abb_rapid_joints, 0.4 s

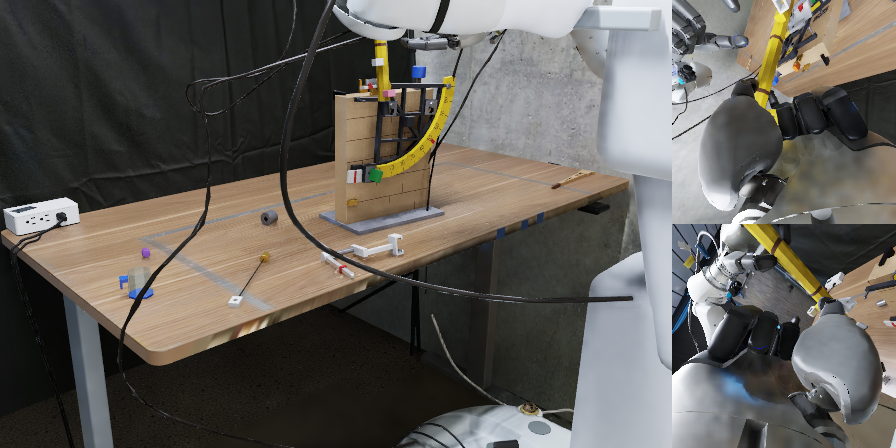R joints -17 -47 -35 -158 -98 50 10, 360 124 414, 91 42 5, 42 -90 -9, 40, tips -85 -138 224, -80 -187 225, -38 -138 130, -17 -140 127, 0 -149 119. L joints 25 84 5 -121 -43 9 -49, 429 144 487, -32 -52 -79, 93 -33 -16, 19, tips -53 156 217, -54 186 219, -22 149 125, -2 151 121, 15 158 110. Camera -520 1135 496, 69 -64 -32, -68 -73 0
T_ROB_R: MoveAbsJ [-16.6,-46.6,-34.8,-157.6,-98.5,49.6,10.4], vmax, fine, tool0;
T_ROB_R: g_MoveTo 39.6;
T_ROB_R: Set_thumb [-84.5,-138.3,223.9];
T_ROB_R: Set_index [-80.0,-186.7,225.1];
T_ROB_R: Set_middle [-38.4,-137.5,129.8];
T_ROB_R: Set_ring [-16.9,-139.7,127.3];
T_ROB_R: Set_little [0.0,-149.0,118.5];
T_ROB_L: MoveAbsJ [24.7,84.1,5.4,-120.9,-43.1,8.9,-48.6], vmax, fine, tool0;
T_ROB_L: g_MoveTo 19.5;
T_ROB_L: Set_thumb [-53.3,155.7,217.2];
T_ROB_L: Set_index [-54.5,185.6,218.9];
T_ROB_L: Set_middle [-22.2,148.7,125.2];
T_ROB_L: Set_ring [-1.8,150.8,121.5];
T_ROB_L: Set_little [14.9,158.3,110.5];

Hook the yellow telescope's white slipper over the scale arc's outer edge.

T_ROB_R: MoveAbsJ [-10.7,-29.3,-49.5,-149.2,-96.8,58.0,31.7], vmax, fine, tool0;
T_ROB_R: g_MoveTo 41.5;
T_ROB_R: Set_thumb [-84.4,-138.5,223.9];
T_ROB_R: Set_index [-79.9,-186.4,225.0];
T_ROB_L: MoveAbsJ [60.3,66.4,-33.4,-129.3,-24.4,26.9,-51.0], vmax, fine, tool0;
T_ROB_L: g_MoveTo 0.0;
T_ROB_L: Set_thumb [-53.4,155.6,217.2];
T_ROB_L: Set_index [-54.5,185.7,219.0];
T_ROB_L: Set_little [14.9,158.4,110.4];
